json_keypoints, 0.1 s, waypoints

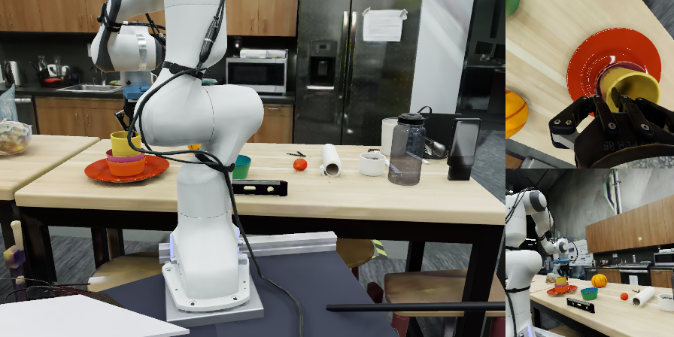R 509 152 108, -1 4 -100, -35 94 4, 27. Camera -806 75 443, 93 -20 -32, -21 -98 0
{"arm": {"points": [509.5, 147.5, 227.6, 516.7, 130.6, 106.7, 500.5, 174.1, 108.6]}}

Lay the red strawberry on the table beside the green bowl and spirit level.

{"arm": {"points": [507.1, 139.4, 268.3, 521.1, 102.7, 146.9, 492.0, 184.3, 149.8]}}
